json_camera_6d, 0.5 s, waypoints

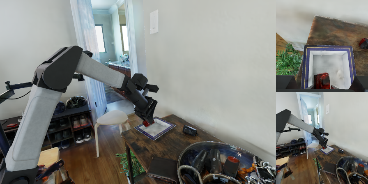R 49 148 672, 57 61 56, 62 13 -77, 33. Camera 410, -8 -95 -31
{"arm": {"position": [0.049, 0.148, 0.672], "rotation": [0.546, -0.782, 0.301, 0.618, 0.133, -0.775], "gripper": 0.033}}

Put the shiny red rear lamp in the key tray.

{"arm": {"position": [0.047, 0.165, 0.679], "rotation": [0.553, -0.773, 0.311, 0.618, 0.131, -0.775], "gripper": 0.000}}
